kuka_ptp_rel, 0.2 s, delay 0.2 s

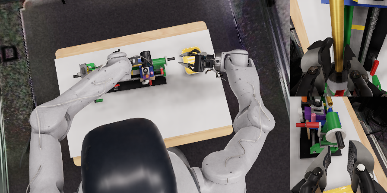R joints -47 -45 41 -41 -109 -45 -71, 461 -276 160, 31 92 -24, 93 -24 27, 25. L joints 16 -88 2 -59 45 -25 -58, 487 -35 125, 25 -11 -96, -97 1 -26, 14. Camera 155 -49 1361, 14 -3 -99, -20 -98 0

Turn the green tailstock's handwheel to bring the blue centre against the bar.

R: GRIP(24.4)
L: PTP_REL {A1 -0.16, A2 -0.95, A3 0.45, A4 0.93, A5 -0.04, A6 -0.53, A7 -0.94}
L: GRIP(0.0)
